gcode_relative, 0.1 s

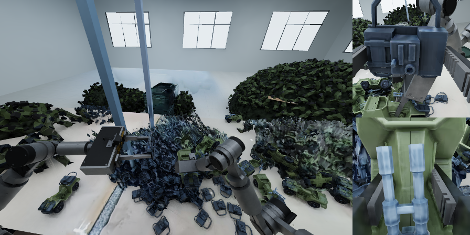R 512 -62 255, 52 18 -83, 17 -98 -10, 31. L 432 92 483, 7 -100 -3, -98 -7 -17, 64. Base. Camera 137 1 787, 85 -1 -53, 0 -100 1

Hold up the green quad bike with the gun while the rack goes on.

T1 G91 G1 X-12.4 Y20.5 Z-8.9 A-1.9 B0.2 C3.3 S0.0
T2 G91 G1 X0.0 Y0.0 Z0.0 A0.0 B0.0 C0.0 S23.0
